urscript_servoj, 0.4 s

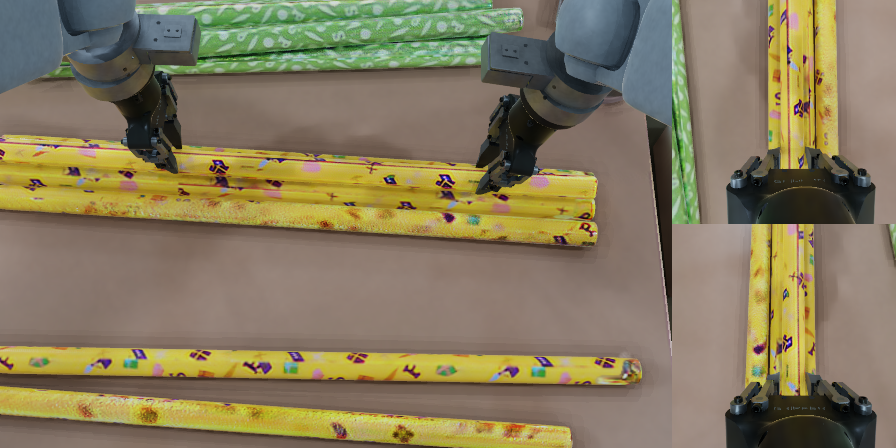R joints 33 71 -115 65 65 -10 -46, 570 -151 49, 0 25 -97, 100 -1 -1, 30. L joints 147 66 -62 -64 -60 12 49, 578 200 51, 0 -14 -99, -100 1 0, 31. Camera 94 -9 979, 40 2 -92, 5 -100 0
servoj([0.5828, 1.2356, -2.0077, 1.1280, 1.1303, -0.1790, -0.7968]) # right
rq_move(179) # right
servoj([2.5581, 1.1565, -1.0903, -1.1099, -1.0428, 0.2142, 0.8533]) # left
rq_move(178) # left

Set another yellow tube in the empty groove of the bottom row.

servoj([0.6646, 1.2002, -2.0075, 1.2200, 1.1297, -0.2114, -0.7966]) # right
rq_move(155) # right
servoj([2.4743, 1.1288, -1.0869, -1.1983, -1.0420, 0.2483, 0.8642]) # left
rq_move(154) # left
